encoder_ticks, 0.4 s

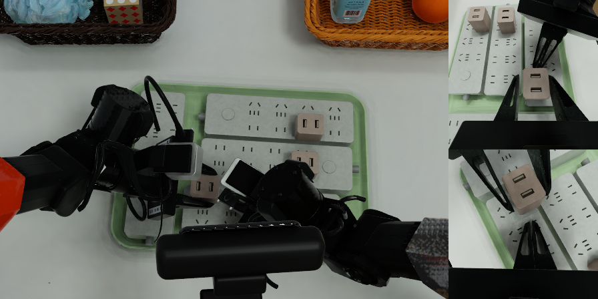R joints 56 99 -35 -22 1 -2, 208 -25 45, 39 61 -69, 84 -54 0, 0. L joints -39 104 -47 -10 -42 41, 225 17 66, -5 -83 -56, -100 7 -2, 40. Camera -8 3 852, 35 -2 -94, -1 -100 1
2687,3173,1651,1795,2057,2022,0,1602,3232,1511,1930,1564,2515,40

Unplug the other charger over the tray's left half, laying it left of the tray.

2688,3195,1664,1825,2056,2024,0,1602,3234,1513,1929,1564,2515,0
